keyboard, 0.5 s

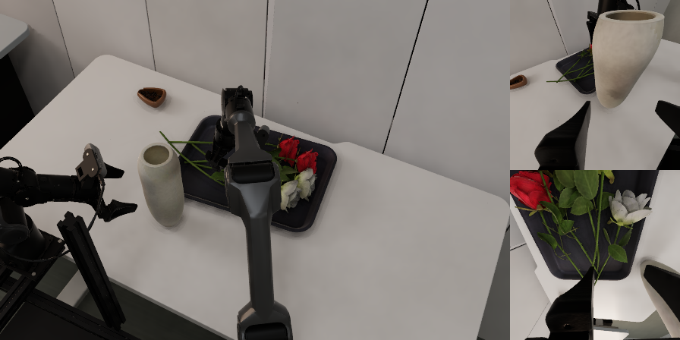R -71 1058 890, -13 98 14, -39 8 -92, 78. L -294 1033 762, 77 53 35, 42 0 -91, 100. Camera 1205, 0 78 62, 100 0 0

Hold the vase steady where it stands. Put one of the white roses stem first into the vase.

R> d13 f75 s16 k5 e6 j3 x49 L> d44 f23 w20 i2 l5
